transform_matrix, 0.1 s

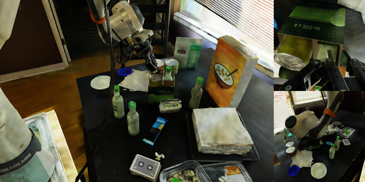R 600 166 120, 27 -49 -83, 66 72 -21, 22. Camera 144 -402 623, 39 66 -65, 85 -53 -3
matrix: -0.704 0.657 0.268 0.600 0.490 0.723 -0.486 0.166 -0.514 -0.211 -0.832 0.120; gripper: 0.022

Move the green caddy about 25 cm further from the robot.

matrix: -0.707 0.652 0.275 0.605 0.497 0.734 -0.463 0.169 -0.503 -0.190 -0.843 0.109
